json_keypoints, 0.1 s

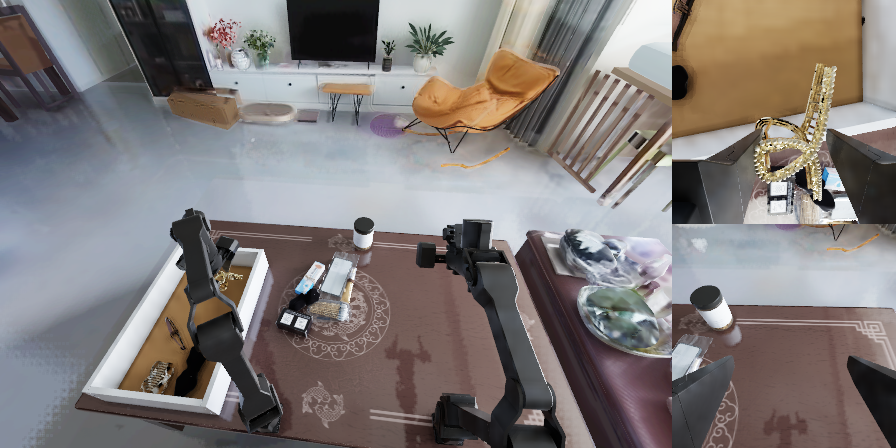R 357 -231 295, 77 0 -63, -2 -100 -2, 86. L 308 411 191, 10 6 -99, 97 -22 8, 45. Camera -128 35 888, 70 5 -72, 5 -100 -1
{"right": {"points": [264.4, -230.8, 370.8, 358.2, -178.3, 295.6, 356.3, -284.2, 293.9]}, "left": {"points": [296.7, 403.6, 310.5, 340.2, 403.3, 193.9, 276.6, 417.8, 188.5]}}

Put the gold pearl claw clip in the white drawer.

{"right": {"points": [264.4, -230.9, 370.8, 358.3, -178.4, 295.7, 356.5, -284.3, 294.2]}, "left": {"points": [306.0, 432.5, 248.6, 323.4, 437.3, 129.5, 303.5, 435.4, 128.2]}}
